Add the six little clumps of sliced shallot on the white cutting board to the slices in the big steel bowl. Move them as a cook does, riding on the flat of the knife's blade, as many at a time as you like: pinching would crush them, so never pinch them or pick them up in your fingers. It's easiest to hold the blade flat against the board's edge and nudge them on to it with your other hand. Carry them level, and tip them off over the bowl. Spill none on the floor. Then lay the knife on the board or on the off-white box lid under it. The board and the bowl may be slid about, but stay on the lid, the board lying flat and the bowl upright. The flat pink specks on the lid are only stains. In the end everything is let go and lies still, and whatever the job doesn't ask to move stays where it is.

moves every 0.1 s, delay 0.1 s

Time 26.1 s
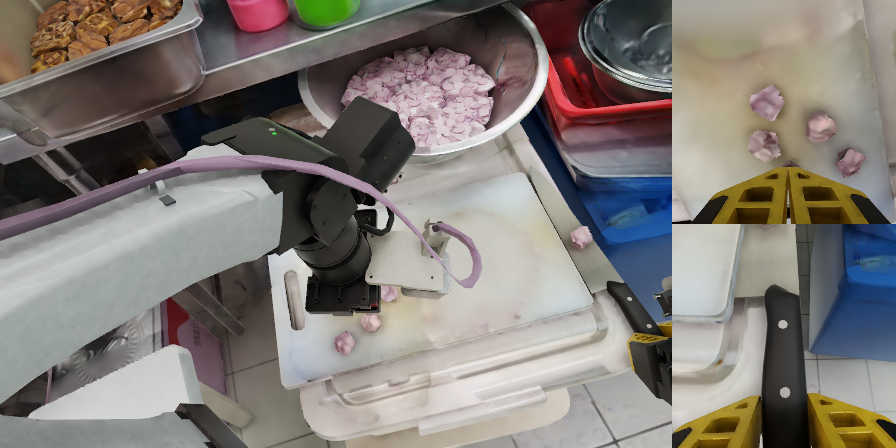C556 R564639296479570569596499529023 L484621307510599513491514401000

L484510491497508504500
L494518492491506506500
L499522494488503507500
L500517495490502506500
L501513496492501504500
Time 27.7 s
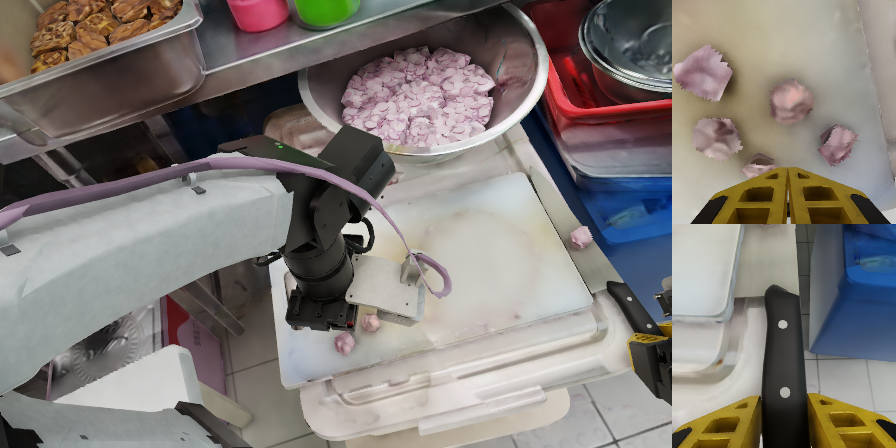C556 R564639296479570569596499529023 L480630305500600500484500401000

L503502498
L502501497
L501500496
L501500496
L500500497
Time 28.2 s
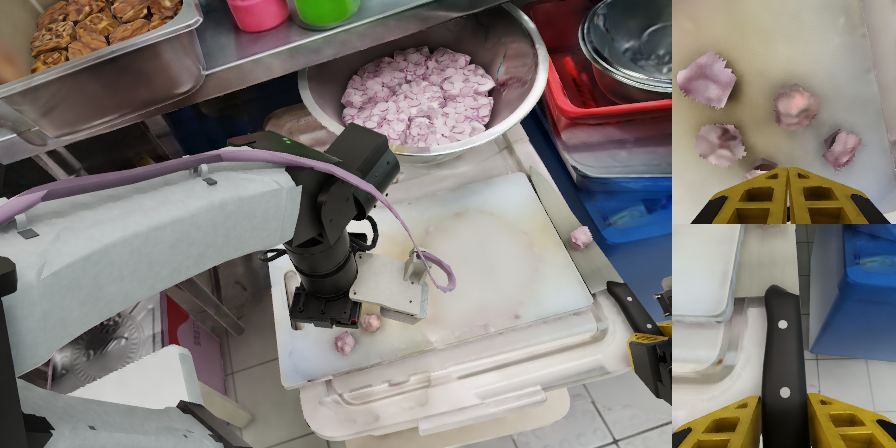C556 R564639296479570569596499529023 L480630305500600498483498401000

L500500498
hold
hold
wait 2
L502509498497497503514
L503518497493494506506
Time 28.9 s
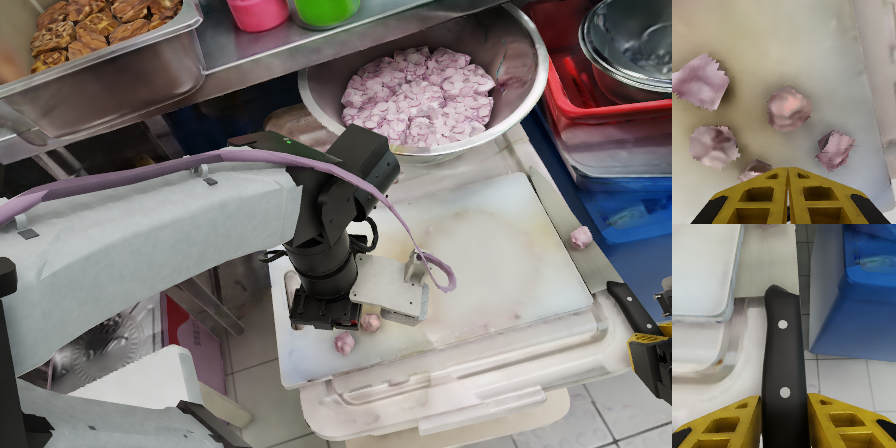C556 R564639296479570569596499529023 L481631304499600497484496401003

L505519496492493507500
L507515498494494506500
L510506500499495503500
L512502500501495502500
L515501499502491502500
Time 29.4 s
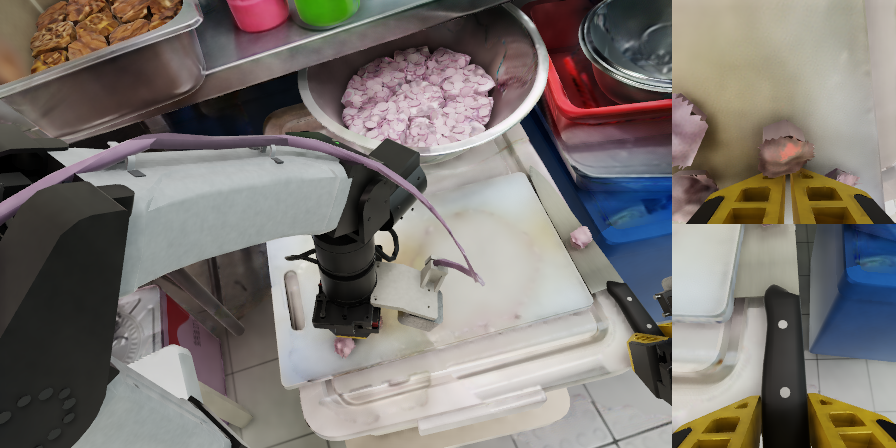C556 R564639296479570569596499529023 L484636303492599488491487401002

L518501498502486502500
L521501498503482503507
L522501498503480503507
L523501498503480502505
L522501499503480502500
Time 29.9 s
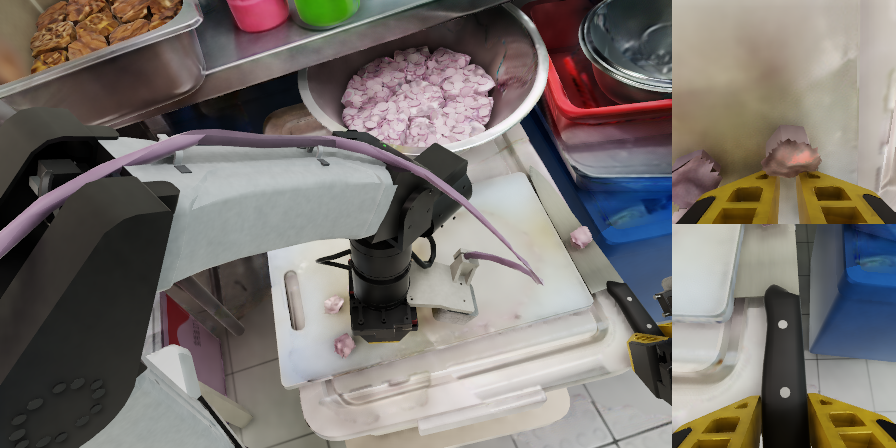C556 R564639296479570569596499529023 L493636302491599489507490401009

L522501500503481502500
L523501502503483501500
L523501502503484501500
L522501503503486501500
L522501504503487500500
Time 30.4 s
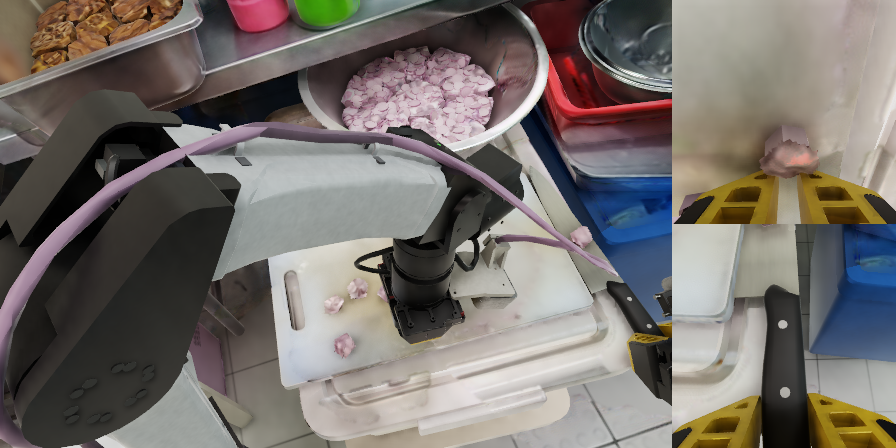C556 R564639296479570569596499529023 L503636302492599491526493404009

L522501504503488500500
L522501505502489500500
L523502505502491500500
L522502506502491500500
L521502506503492500500
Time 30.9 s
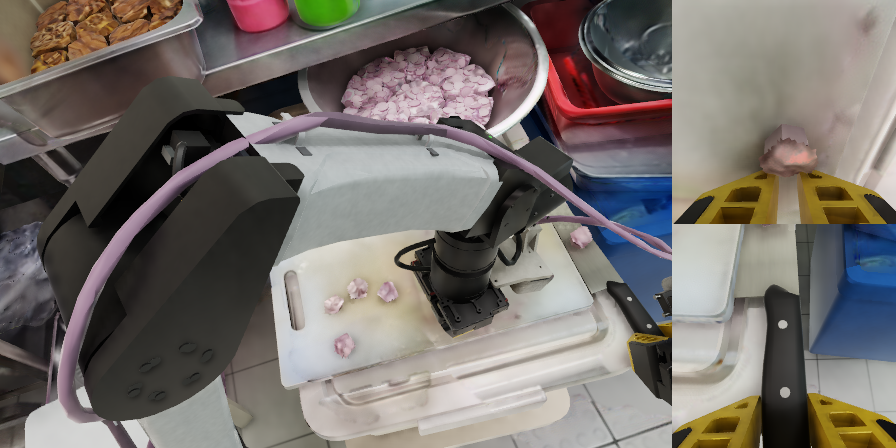C556 R564639296479570569596499529023 L513636304495600493536495407009

L521502506503493499500
L521502507503493499500
L521502508503494499500
L522502509503494499500
L522502509503495498500
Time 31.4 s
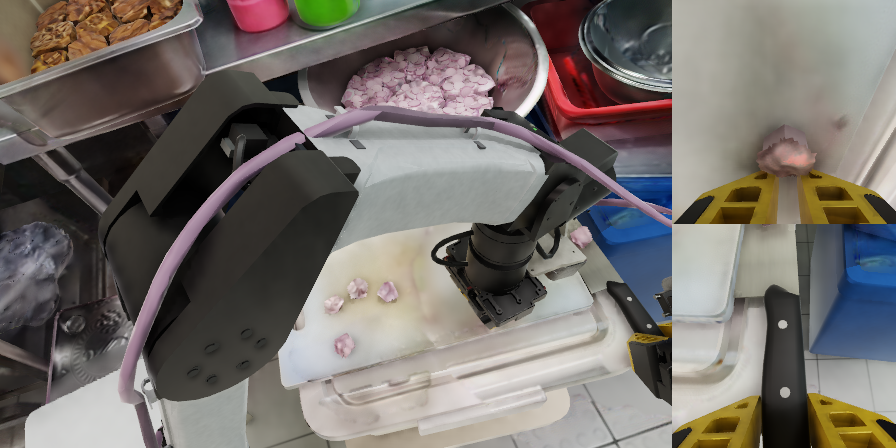C556 R564639296479570569596499529023 L523636306498600495544497410009

L521502509503496498500
L521503509502497498500
L523503509503498498500
L523503509503499498500
L523502508503499498500
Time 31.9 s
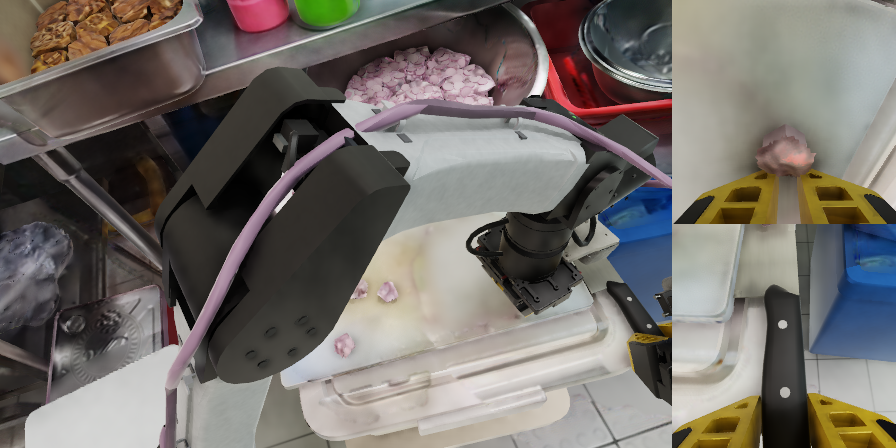C556 R564639296479570569596499529023 L533636309502600498547497412009

L522502509503499498500
L522502510503499498500
L521504510503500498500
L520505509503500498500
L518506509503501498500
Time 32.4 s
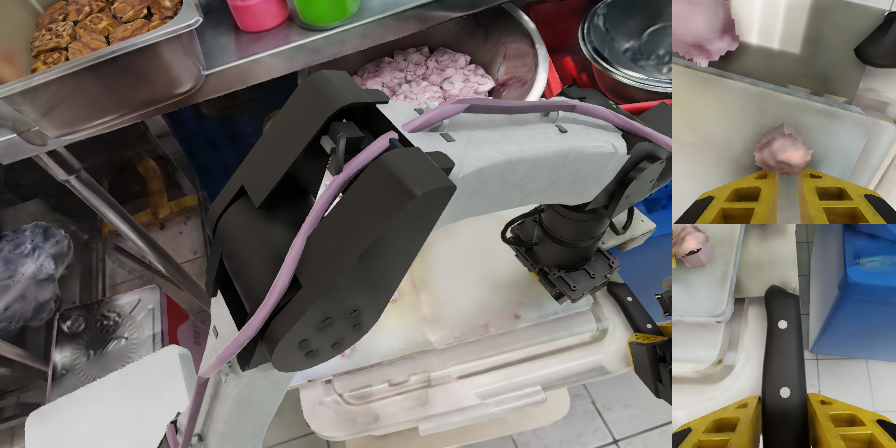C556 R564639296479570569596499529023 L543636312507600500547497412009

L518506509503503498500
L518505511503504498500
L519505511504505497500
L518505510504504497500
L517506509504504497500
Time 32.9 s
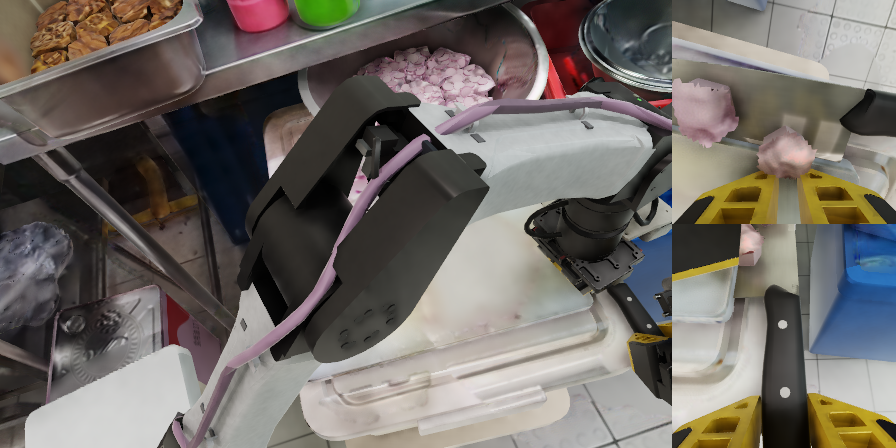C556 R564639296479570569596499529023 L549636315510600502545497411009

L513505508503504498500
L509506506503503499500
L503495506503503498500
L500485507504502497500
L492471503505502496500
